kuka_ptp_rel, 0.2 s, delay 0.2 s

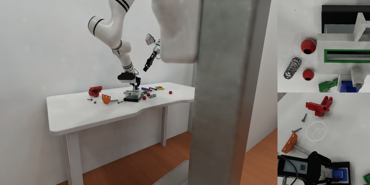R joints 48 72 -136 -95 86 46 13, 354 -63 189, 17 52 -84, 63 -71 -31, 22. L joints -19 -103 -49 -88 -46 31 13, 353 19 89, 42 -59 -69, 79 61 -4, 26. Camera -428 576 273, 78 -58 -24, -60 -80 0

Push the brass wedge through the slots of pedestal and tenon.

R: GRIP(22.8)
L: PTP_REL {A1 -0.03, A2 0.25, A3 -0.01, A4 0.03, A5 -0.26, A6 -0.06, A7 0.11}
L: GRIP(26.0)
